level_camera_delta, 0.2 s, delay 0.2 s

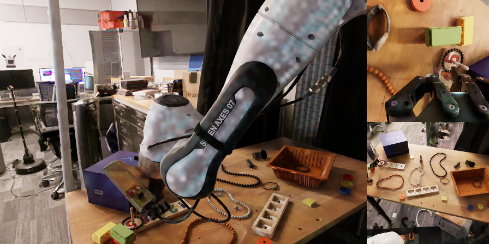R -117 393 558, -28 93 24, -69 -37 63, 24. Camera 466, -1 25 97, 100 3 0

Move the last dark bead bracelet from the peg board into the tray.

R494500506502502499499
